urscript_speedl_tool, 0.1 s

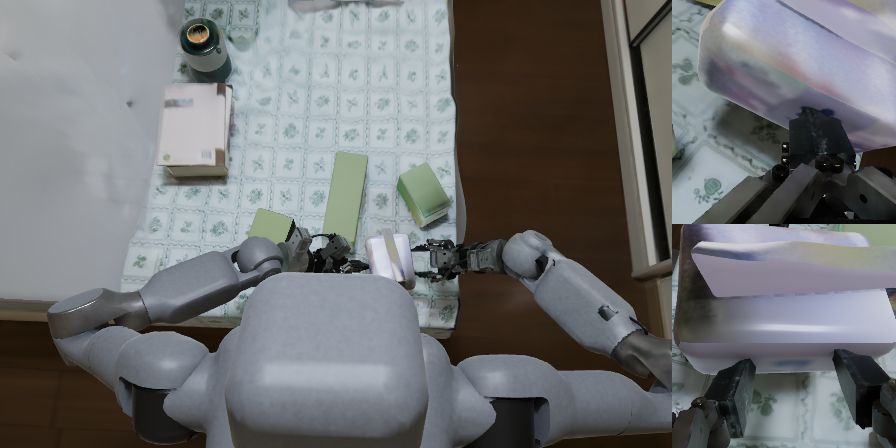R 183 1242 284, -68 72 12, -10 -26 96, 52. L 75 1246 272, 82 57 8, 37 -41 -83, 0. Camera 1353, 0 96 29, 100 0 0

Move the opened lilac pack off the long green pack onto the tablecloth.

speedl(in_tool([-0.052, -0.027, 0.055, 0.00, 0.00, 0.00]), a=5) # right
rq_move(106) # right
speedl(in_tool([-0.062, -0.028, 0.048, 0.00, 0.00, 0.00]), a=5) # left
rq_move(255) # left
